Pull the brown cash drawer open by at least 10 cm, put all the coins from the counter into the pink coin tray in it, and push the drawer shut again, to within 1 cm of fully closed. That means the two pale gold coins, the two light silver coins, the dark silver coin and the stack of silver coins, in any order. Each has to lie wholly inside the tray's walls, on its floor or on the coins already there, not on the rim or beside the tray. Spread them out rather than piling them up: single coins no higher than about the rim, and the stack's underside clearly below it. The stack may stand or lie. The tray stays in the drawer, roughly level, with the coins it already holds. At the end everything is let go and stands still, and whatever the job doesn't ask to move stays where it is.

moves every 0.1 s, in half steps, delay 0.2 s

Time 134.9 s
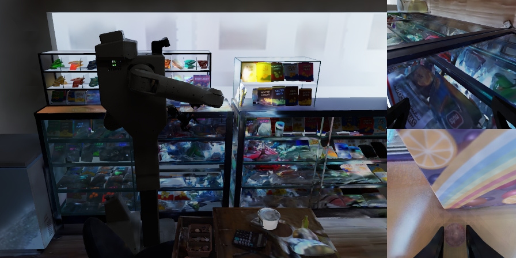C520 R502657801492577564600510501024e528608661 L503686770575566510435575492089e359663732

R510472497
R506490499
R504494499
R502494498
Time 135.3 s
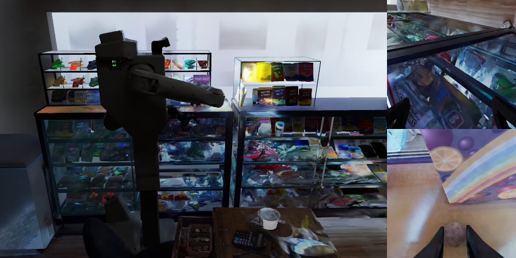C520 R503652800492576564600510500024e529606659 L503686770575566510435575492089e359663732

R502492500
R504494501
R504498499
hold
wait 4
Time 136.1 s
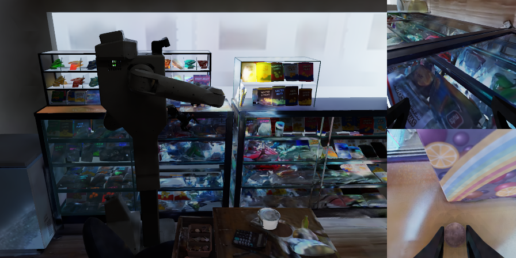C520 R504652800493577564600510500024e529606657 L503686770575566510435575492089e359663732

R499488476
R498478451
R503478432
R514476427e516468427
R512478427e514464427
R516480427500508498500
